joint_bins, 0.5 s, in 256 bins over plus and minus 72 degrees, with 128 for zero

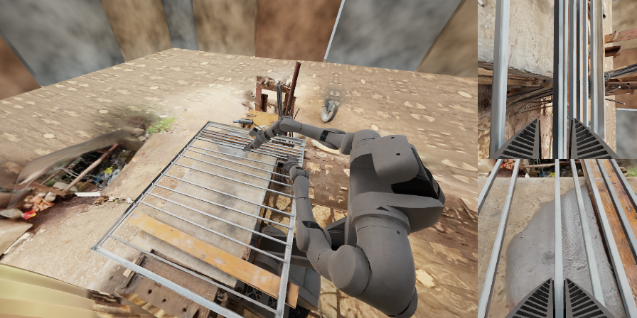R joints -75 -57 9 -92 49 -52 10, 581 -515 50, 66 3 -75, 5 -100 1, 11. L joints 61 -21 72 -69 -88 3 32, 253 -519 65, 26 -82 -51, 6 -51 86, 36. Camera 213 403 901, 30 -66 -69, -91 -41 0

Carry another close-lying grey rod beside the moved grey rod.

128 128 128 128 128 128 128 0 123 124 132 138 124 124 123 31
